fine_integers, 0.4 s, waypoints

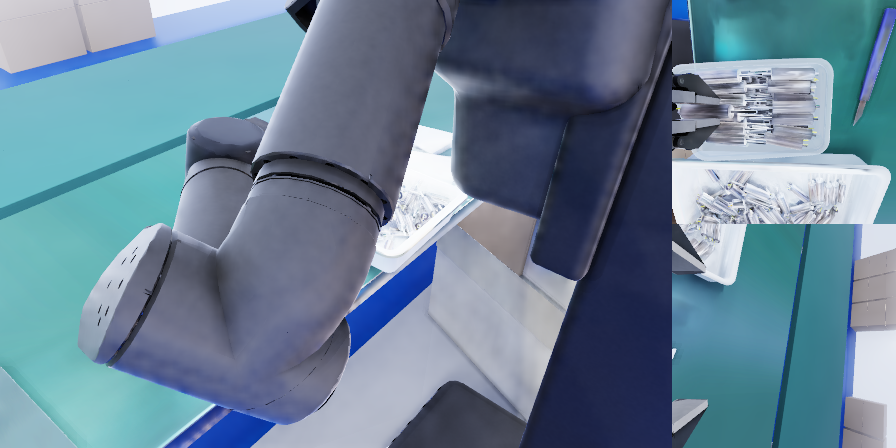R 360 -321 219, 79 23 -57, 28 -96 -1, 107. L 191 155 98, 17 -36 -92, 9 -92 37, 14. Camera -250 588 571, 54 -61 -58, -75 -66 0
35995,-32101,21854,-26428,-3663,-13784,10660,19102,15541,9815,27541,1668,2114,1401

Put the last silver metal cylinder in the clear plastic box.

35995,-32101,21854,-26428,-3663,-13784,10660,19381,15700,8139,27541,1533,2089,0
